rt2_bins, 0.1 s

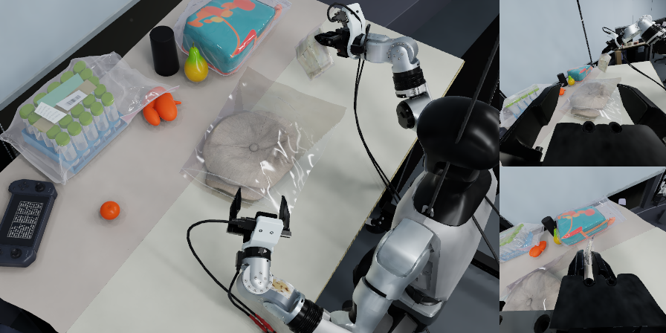R 444 -267 203, 92 -7 -39, -20 -94 -28, 10. L 275 181 208, 57 -82 11, -77 -57 -27, 81. Camera -74 654 1148, 36 -45 -82, -78 -63 0

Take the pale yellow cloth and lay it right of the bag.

0 128 117 122 133 130 114 255 128 128 128 128 128 128 0
